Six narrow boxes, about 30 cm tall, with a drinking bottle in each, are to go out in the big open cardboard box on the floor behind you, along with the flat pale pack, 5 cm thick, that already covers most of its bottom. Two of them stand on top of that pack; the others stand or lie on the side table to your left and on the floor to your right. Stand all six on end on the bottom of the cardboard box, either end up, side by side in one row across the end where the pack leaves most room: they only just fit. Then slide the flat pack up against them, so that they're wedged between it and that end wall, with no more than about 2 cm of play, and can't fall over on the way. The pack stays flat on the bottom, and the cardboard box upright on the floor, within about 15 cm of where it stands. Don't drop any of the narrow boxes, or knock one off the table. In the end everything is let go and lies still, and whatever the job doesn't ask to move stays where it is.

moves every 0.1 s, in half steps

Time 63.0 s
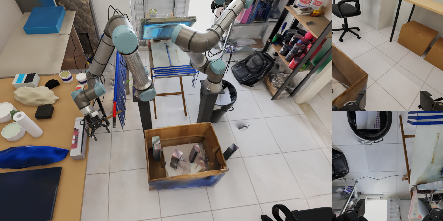C552 R594677619496588548400501491088 L397767399543568441431483430088

L298466599493580475500
L294464617491584475500
L299464627489582474500
L317466630488578476500
L344470622489568478500
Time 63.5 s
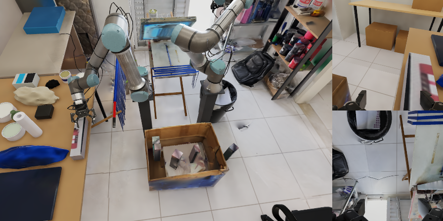C552 R594677619496588548400501491088 L367762416523561424407492465088

L377476605490554483500
L411482580492540488500
L444488553494526493500
L468492530497514497500
L483496515499508497500
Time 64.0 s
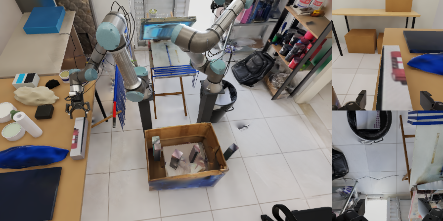C552 R594677619496588548400501491088 L354759427511557418401497485088

L493498506
L497498503
hold
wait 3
L500512500
L498524499
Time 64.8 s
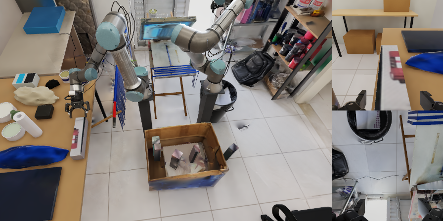C552 R594677619496588548400501491088 L354759428510557418401497486088

L498536499
L499538497
L501542498
L501544498
L500546500
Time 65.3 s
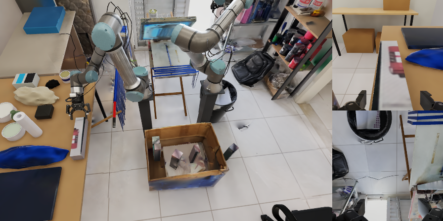C552 R594677619496588548400501491088 L353765428510557418401497486088

L502542501
L502544501
L502544501
L502546501
L502542501
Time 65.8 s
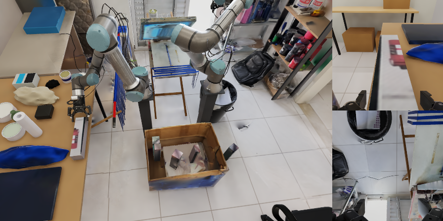C552 R594677619496588548400501491088 L353771428510557418401497486088

L502532501500498500460
L502522501500498500460
L502514501500498500460
L502508501
L500504500500500500460
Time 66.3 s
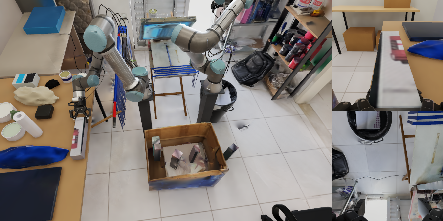C552 R594677619496588548400501491088 L353774428511557418401497485064

L500502500500500500460
L500502500500500500460
L500502500500500500460
L500500500500500500460
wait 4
L500488500
L500476500
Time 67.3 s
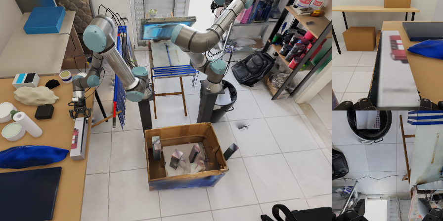C552 R594677619496588548400501491088 L353774428511557418401497485061

L500464500
L500458500
L500454500
L500452500
L500450500
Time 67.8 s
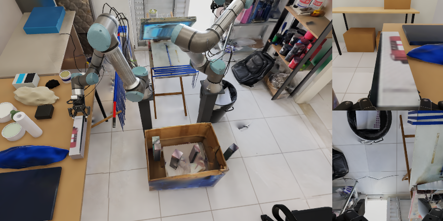C552 R594677619496588548400501491088 L353769428511557418401498485061

L500450500
L500462500
L500474500
L498484499
L498490499
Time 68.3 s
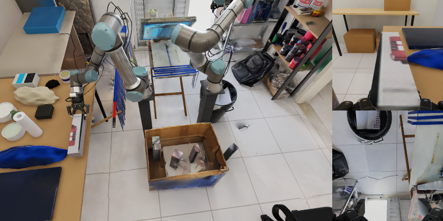C552 R594677619496588548400501491088 L353764428511557418401497485061

L498494499
L500496500
hold
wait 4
L507502494
L522506479504496495490
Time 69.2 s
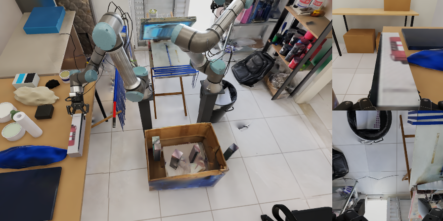C552 R594677619496588548400501491088 L353763428511557418401497485061

L548510457507490488490
L581516429512482481490
L618522406520476473490
L655526386526468468490
L692530375532464463490
